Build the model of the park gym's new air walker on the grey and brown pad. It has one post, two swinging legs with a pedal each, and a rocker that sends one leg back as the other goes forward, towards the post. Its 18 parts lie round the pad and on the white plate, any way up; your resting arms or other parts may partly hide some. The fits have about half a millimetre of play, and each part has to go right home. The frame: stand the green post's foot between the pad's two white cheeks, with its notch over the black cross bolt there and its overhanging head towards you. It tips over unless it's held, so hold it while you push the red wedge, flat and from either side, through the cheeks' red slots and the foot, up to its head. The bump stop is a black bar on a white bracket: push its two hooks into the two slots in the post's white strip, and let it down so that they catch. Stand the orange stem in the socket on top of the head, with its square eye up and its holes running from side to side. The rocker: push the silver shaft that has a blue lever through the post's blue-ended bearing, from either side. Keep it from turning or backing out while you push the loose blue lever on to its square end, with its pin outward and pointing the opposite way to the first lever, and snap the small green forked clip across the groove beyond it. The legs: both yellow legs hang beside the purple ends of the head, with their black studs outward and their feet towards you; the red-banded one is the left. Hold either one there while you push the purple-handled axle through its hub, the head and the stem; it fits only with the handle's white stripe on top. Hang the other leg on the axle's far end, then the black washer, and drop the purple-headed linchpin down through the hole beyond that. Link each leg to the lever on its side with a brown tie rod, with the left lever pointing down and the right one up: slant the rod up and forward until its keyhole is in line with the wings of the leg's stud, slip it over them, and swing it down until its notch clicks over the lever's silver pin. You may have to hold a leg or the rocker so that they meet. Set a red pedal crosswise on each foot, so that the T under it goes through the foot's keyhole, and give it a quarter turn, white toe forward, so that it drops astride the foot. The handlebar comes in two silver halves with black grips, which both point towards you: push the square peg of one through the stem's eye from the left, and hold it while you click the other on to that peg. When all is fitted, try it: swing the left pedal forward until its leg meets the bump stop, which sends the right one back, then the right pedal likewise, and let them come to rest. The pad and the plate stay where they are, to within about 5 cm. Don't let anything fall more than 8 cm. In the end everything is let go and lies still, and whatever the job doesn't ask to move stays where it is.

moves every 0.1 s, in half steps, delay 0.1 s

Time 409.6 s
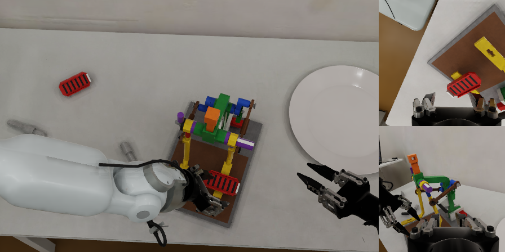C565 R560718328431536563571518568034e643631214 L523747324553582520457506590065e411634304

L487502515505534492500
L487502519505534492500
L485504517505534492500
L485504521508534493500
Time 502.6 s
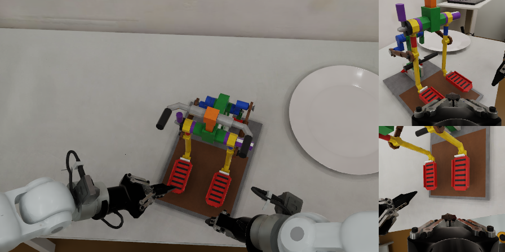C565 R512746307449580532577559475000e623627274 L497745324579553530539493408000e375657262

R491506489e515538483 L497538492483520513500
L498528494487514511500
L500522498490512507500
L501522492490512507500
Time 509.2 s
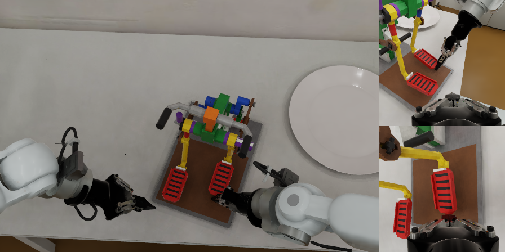C565 R516765326449580532577559474000e623649271 L486739312573568498518478404000e372648263

R505504510 L491492493
R503504510 L497498492
R501504512 L499502490
R501504514 L499502492
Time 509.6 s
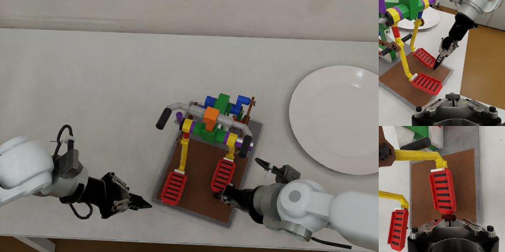C565 R518766328450581532577558473000e623651271 L484738312573568498518478404000e372647262

R501502512 L499502492
R499502512e500514494 L499502492
R499502508e502514494 L500502494
R500502504 L500502496
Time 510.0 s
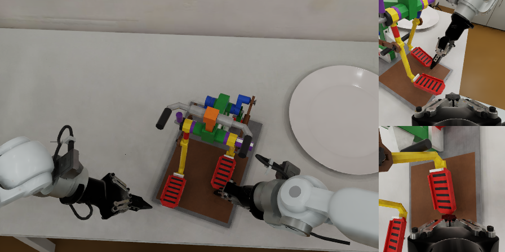C565 R518767330449580531577558474000e622652271 L485738311573568497517478404000e372647262

R502500504 L500502496
R502498504
R502498504
hold
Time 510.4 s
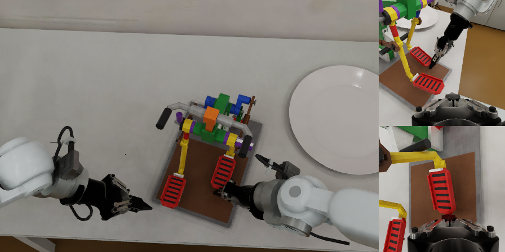C565 R518767330449580531577559473000e623652270 L485738311573568497517477404000e371647262

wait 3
R495494490 L498500500498498500540
R490488477 L498500500498498500540
R486484463 L500500502500500500540
R485484457 L500500502500500500540
R487484455 L500500502500500500540
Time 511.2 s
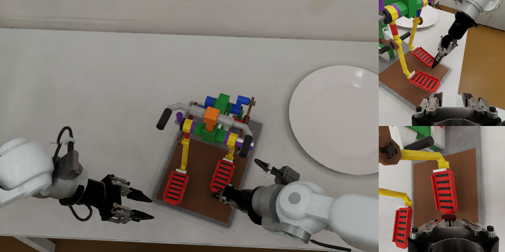C565 R517765327450580533576559473000e624652269 L484738310573568497518477404046e371647261

R487484457 L502500502500500500537
R488488465 L502500502500500500522
R490492475 L500500500500500500509
R492494476e505508490
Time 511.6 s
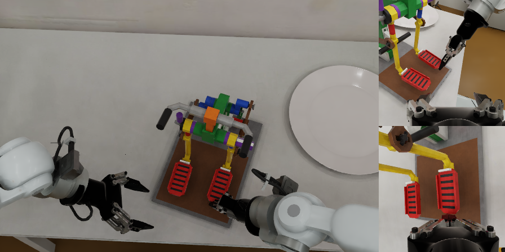C565 R515762321450580533576559473000e625651267 L484738310573568497518477404088e372647262

R492492474e505508488
R485480459
R480468447
R495452448498498500531
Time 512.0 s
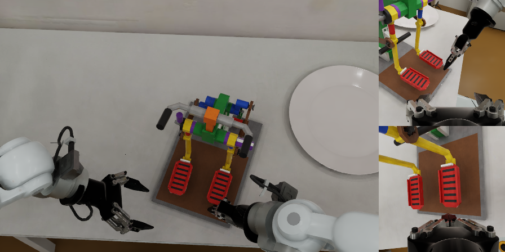C565 R513758316450580533576558473000e627651265 L484738310573568497518477404089e372647262

R513442457500498500531
R520450471500500500525
R522454474498500500540
R522458476498500500540
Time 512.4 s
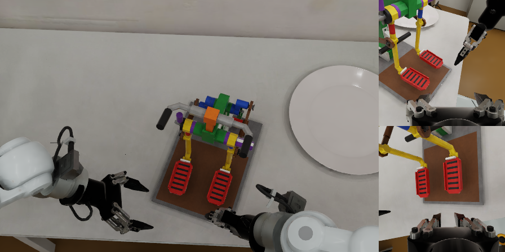C565 R516749310450581532577558473034e631647259 L484738311573568497518477404089e372647262

R523460482500500502530
R517470485500498502512
R513478487
R509480487500500500521
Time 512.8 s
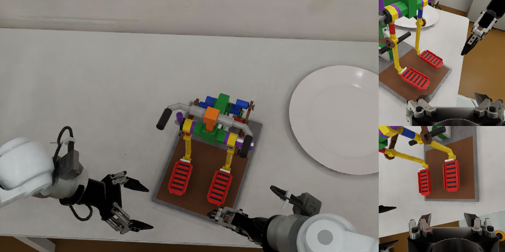C565 R520742307450580533576559473068e636643252 L484738311573568497518477404089e372647262

R507484487498500500520
R505486490498498500514
R505488490
R505488490
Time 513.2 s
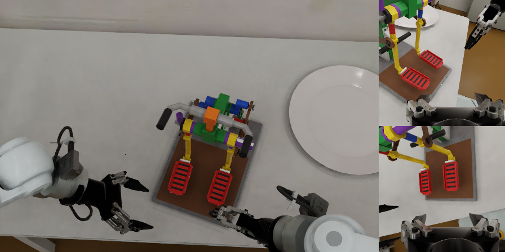C565 R522739306450580532576559473088e637641249 L484738311573568497518477404089e372647262

R505488488
R503490490
R499496492
R496500494
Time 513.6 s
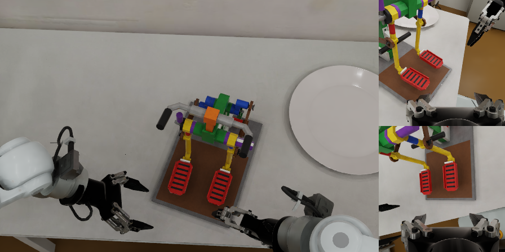C565 R523737305450580533576559473088e638640246 L484738311573568497518477404089e372647262

R495500492
R495500492
R495500492
R498500494
R498502496
hold
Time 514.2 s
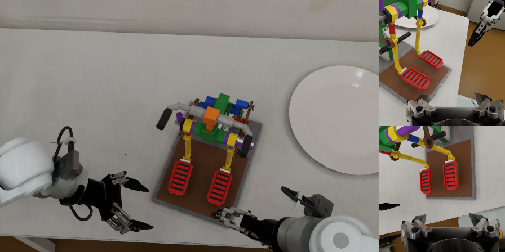C565 R523737305450580532576559473088e638640246 L484738311573568497518477404089e372647262

hold
hold
hold
hold
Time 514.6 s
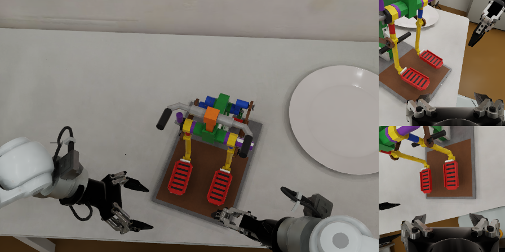C565 R523737305450580532577558473088e638640246 L484738310573568497518477404089e372647262

hold
hold
hold
hold
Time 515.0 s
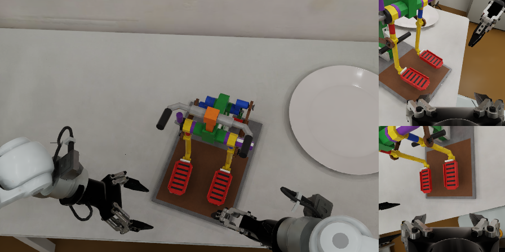C565 R523737305450580532577558473088e638640246 L484738310573568497518477404089e372647262

hold
hold
hold
hold
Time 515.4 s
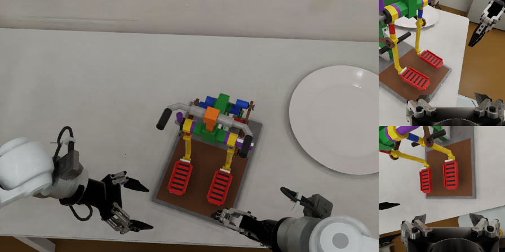C565 R522737304450580532577558473088e638640246 L484738310573568497518477404089e372647262

done
